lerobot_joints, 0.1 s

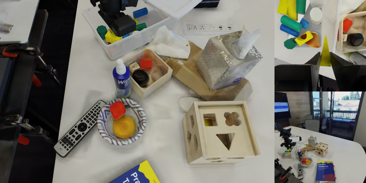R joints 30 129 85 -45 3 2, 355 194 137, 4 -5 -100, 47 -88 6, 17. Camera 395 -276 614, 3 45 -89, 100 -7 0
{"j1.pos": 30.1, "j2.pos": 128.8, "j3.pos": 84.8, "j4.pos": -45.4, "j5.pos": 3.3, "j6.pos": 2.0, "grip.pos": 19}

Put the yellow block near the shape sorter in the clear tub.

{"j1.pos": 33.7, "j2.pos": 135.3, "j3.pos": 81.0, "j4.pos": -34.9, "j5.pos": 5.7, "j6.pos": 5.0, "grip.pos": 12}
